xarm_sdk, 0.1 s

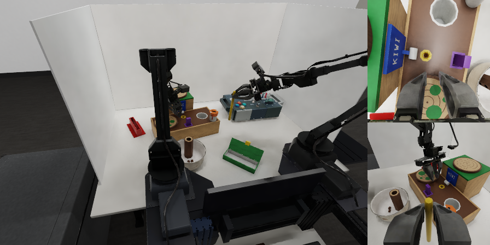R 265 -59 281, 34 84 -42, 93 -38 1, 11. L 392 186 132, 8 -34 -94, -96 -29 3, 23. Camera -402 323 664, 79 -17 -59, -21 -98 0
right.set_servo_cartesian([264.5, -58.8, 281.0, 178.8, -65.2, 69.0])
right.set_gripper_position(135)
left.set_servo_cartesian([392.1, 186.1, 131.6, 178.4, -20.3, -72.7])
left.set_gripper_position(284)

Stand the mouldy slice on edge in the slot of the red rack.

right.set_servo_cartesian([278.1, -97.8, 280.8, 180.1, -65.1, 63.5])
right.set_gripper_position(0)
left.set_servo_cartesian([401.6, 183.0, 134.6, 179.5, -20.4, -73.4])
left.set_gripper_position(275)
